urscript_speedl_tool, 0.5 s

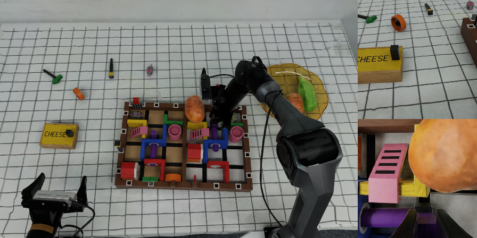R 121 785 366, -31 94 -13, -1 13 99, 14. L -290 733 160, 4 37 93, 100 5 -7, 102. Camera 866, 2 91 42, 100 -2 0

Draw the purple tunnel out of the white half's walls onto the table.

speedl(in_tool([0.002, -0.067, -0.005, -0.02, -0.01, 0.01]), a=5) # right
rq_move(255) # right
speedl(in_tool([0.000, 0.000, 0.000, 0.00, 0.00, 0.00]), a=5) # left
rq_move(0) # left
